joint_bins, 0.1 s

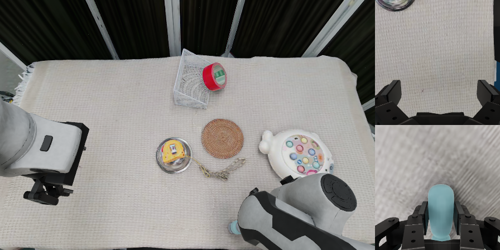R joints 32 -1 -25 -169 29 159 -14, 281 -210 29, -14 16 -98, -78 -62 0, 27. L joints 0 -41 0 -154 1 112 44, 325 253 299, -2 1 -100, -100 -1 2, 85. Camera 268 1 739, 38 4 -92, 10 -100 -1

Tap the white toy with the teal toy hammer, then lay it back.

124 121 127 126 113 124 140 1 128 128 128 128 128 128 128 255
